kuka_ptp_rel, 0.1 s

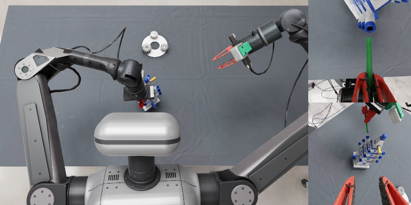R joints 58 124 -87 60 -83 -91, 399 -256 427, -24 77 -59, 79 51 34, 25. L joints -52 167 -61 -9 79 -106, 320 8 268, -3 -13 -99, 1 -99 13, 5. Camera 30 -19 1142, 31 -2 -95, -3 -100 1

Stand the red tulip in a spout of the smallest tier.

R: GRIP(26.2)
L: PTP_REL {A1 0.16, A2 -0.01, A3 -0.07, A4 0.14, A5 0.04, A6 0.05}
L: GRIP(0.0)
